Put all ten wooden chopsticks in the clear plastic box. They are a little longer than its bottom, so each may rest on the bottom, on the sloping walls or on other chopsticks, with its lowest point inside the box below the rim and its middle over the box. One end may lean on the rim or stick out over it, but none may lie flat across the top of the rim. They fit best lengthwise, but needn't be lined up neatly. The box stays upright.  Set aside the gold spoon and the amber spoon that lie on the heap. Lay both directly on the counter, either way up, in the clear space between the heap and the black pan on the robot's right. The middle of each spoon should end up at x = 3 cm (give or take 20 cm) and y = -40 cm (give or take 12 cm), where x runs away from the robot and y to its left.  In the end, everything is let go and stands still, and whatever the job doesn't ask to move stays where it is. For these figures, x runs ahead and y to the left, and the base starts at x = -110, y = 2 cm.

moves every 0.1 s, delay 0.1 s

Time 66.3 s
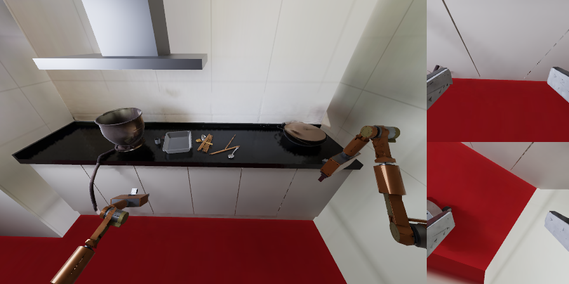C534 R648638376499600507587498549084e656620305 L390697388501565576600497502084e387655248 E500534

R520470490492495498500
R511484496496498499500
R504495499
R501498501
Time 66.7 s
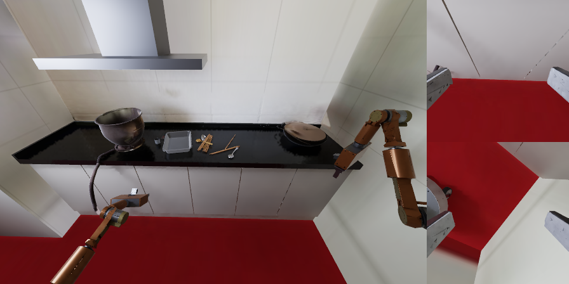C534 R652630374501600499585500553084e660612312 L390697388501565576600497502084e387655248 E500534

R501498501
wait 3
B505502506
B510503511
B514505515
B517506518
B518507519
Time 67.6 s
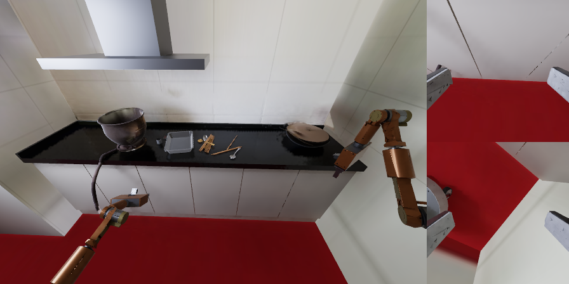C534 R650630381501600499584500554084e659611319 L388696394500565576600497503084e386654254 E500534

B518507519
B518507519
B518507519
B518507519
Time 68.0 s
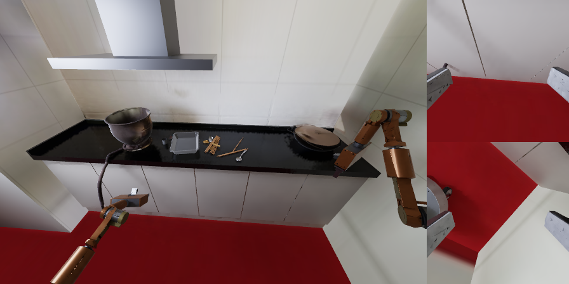C534 R651624371501600499585500552084e659606308 L389691388502565576600497501084e385649248 E500534

B518507519
B518507519
B518507519
B517506519
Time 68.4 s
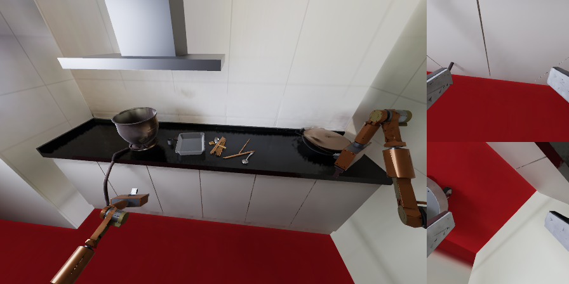C534 R649628374501600499585500552084e656610311 L386695391502565576600497501084e382653251 E500534

B517506520
B517506520
B518507519
B518507519
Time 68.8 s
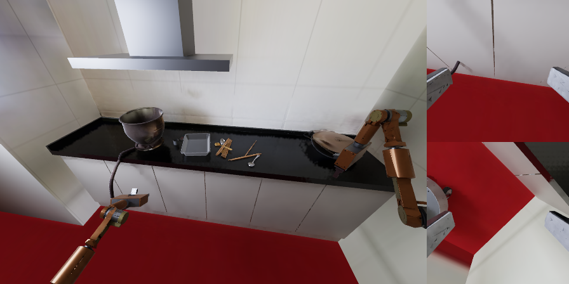C534 R650633378501600499585500553084e658615315 L387700394501565576600497501084e384658254 E500534

B518507519
B518507519
B518507519
B518507519
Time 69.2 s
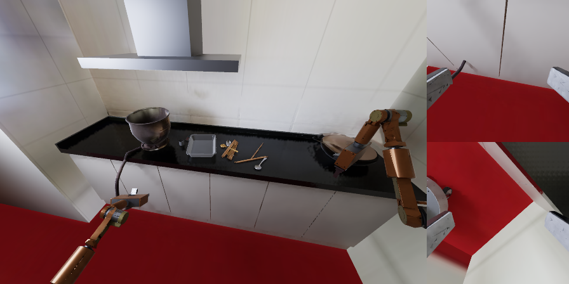C534 R651627374501600499585500553084e659609311 L388694390501565576600497501084e385652250 E500534

B518506520
B518506520
B518506520
B518507519
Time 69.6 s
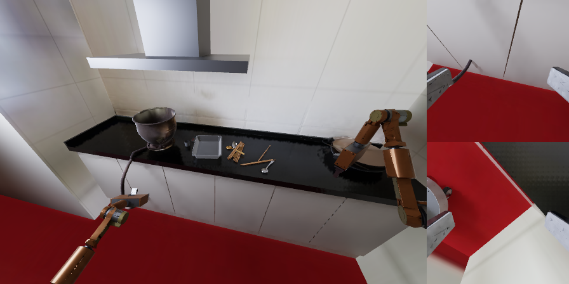C535 R653630375501600499585500553084e662612312 L391697388501565576600497502084e388655249 E500534

B518507519
B518507519
B518507519
B518506519
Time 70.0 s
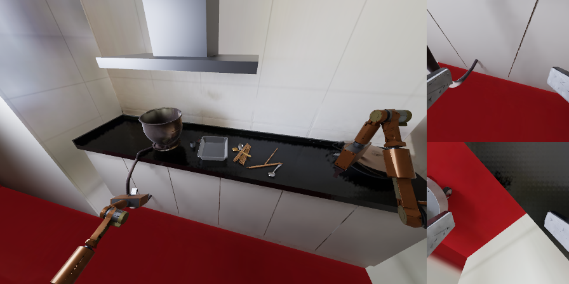C535 R653629374501600499584500554084e662610311 L390696385500565576600497503084e389654245 E500534

B518506519
B518506519
B518507519
B518507520
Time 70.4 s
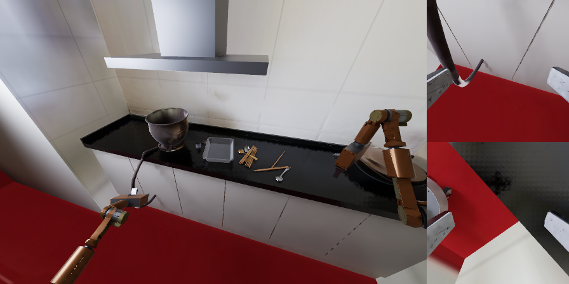C535 R649631373501600499585500553084e657613311 L387698388501565576600497502084e384656248 E500534

B518507520
B518507519
B518506519
B518506519
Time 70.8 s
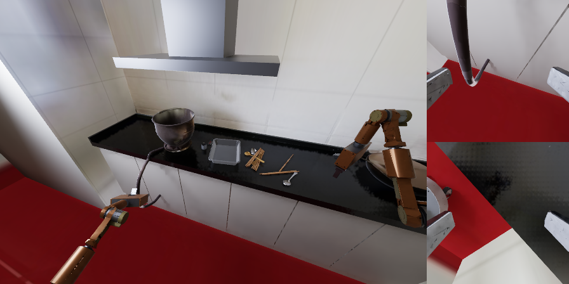C534 R650629375501600499585500553084e658611312 L387696390501565576600497501084e384654250 E500534

B518506519
B518506520
B518507520
B518507520
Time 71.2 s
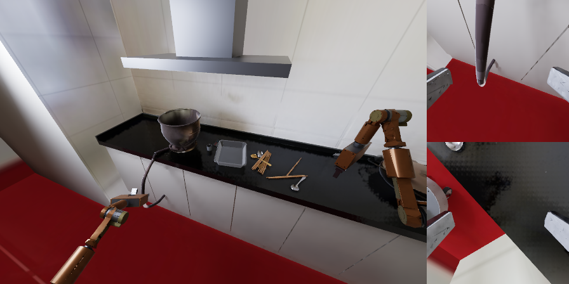C534 R649626376501600499585500553084e657608313 L386693390501565576600497502084e384651250 E500534

B518507519
B518506519
B518506519
B518506519
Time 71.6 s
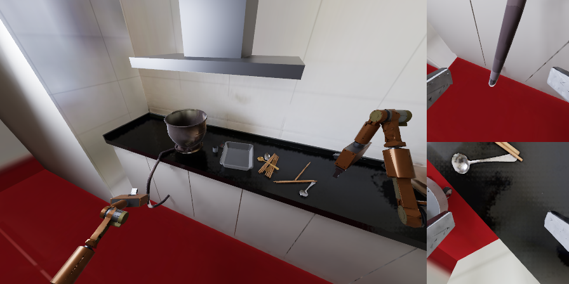C534 R650627376501600499585500552084e658609313 L388694393502565576600497501084e383652253 E500534

B518507519
B518507519
B518507519
B518506520
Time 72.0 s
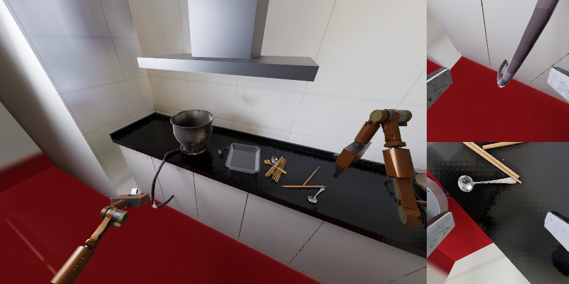C534 R651628376501600499585500553084e659610313 L389695390501565576600497502084e386653250 E500534

B518506520
B518506519
B518506519
B518506519
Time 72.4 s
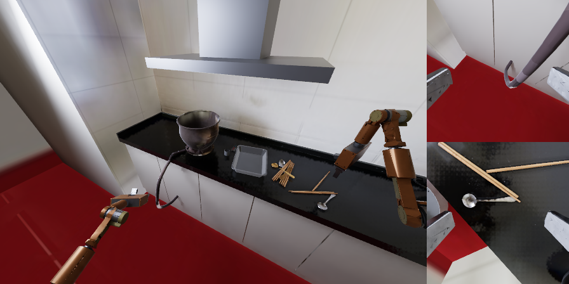C535 R651627377501600499585500553084e659608314 L388693393501565576600497501084e385651253 E500534

B518506519
B518506520
B518507520
B518507519
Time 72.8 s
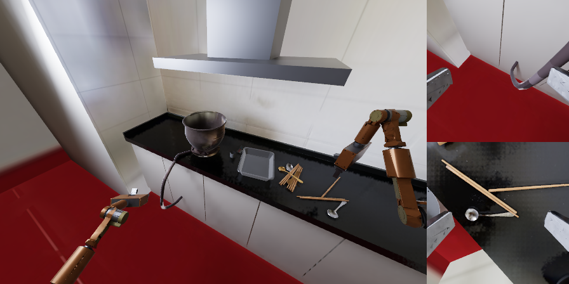C534 R648629372501600499585500553084e656611309 L385696388501565576600497501084e382654248 E500534

B518507519
B518506519
B518506519
B518506519
